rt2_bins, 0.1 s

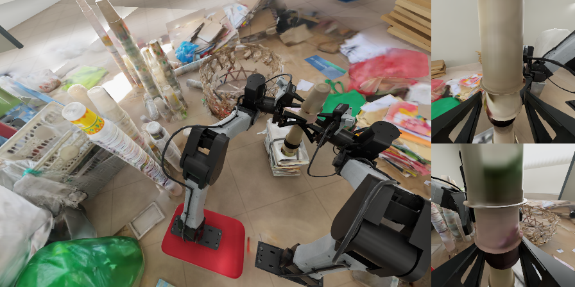R 445 -142 471, 49 87 0, 87 -49 -1, 52. L 447 -121 504, -11 -99 0, -99 11 1, 71. Camera 42 0 948, 44 26 -86, 29 -95 -14

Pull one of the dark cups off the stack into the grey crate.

0 128 128 128 128 128 128 129 128 128 128 128 128 128 88
